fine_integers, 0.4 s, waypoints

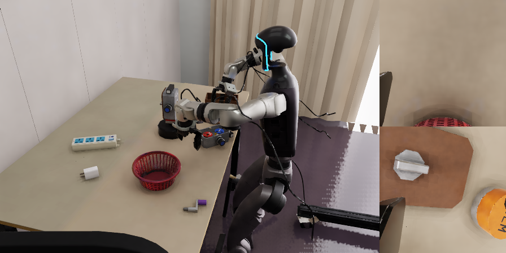R 276 -175 79, 17 38 -91, 77 52 36, 65. L 275 205 97, -2 -22 -98, -91 40 -7, 81. Camera -97 1120 756, 32 -80 -51, -93 -37 0
27557,-17527,7926,-13688,-27229,-6658,6539,27452,20464,9698,16302,-25087,2609,8138

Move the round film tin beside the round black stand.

29874,-17927,7523,-19702,-22166,-7101,6626,27468,20454,9696,16273,-25104,2617,8180
